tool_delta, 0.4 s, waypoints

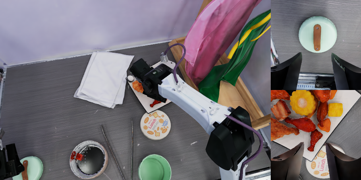R 99 686 304, 29 87 40, 89 -9 -45, 45. L -429 667 10, -7 96 28, 96 0 27, 57. Camera 769, 0 90 43, 100 0 0

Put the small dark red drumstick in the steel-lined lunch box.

R477503547500500500501 L500500500500500500501
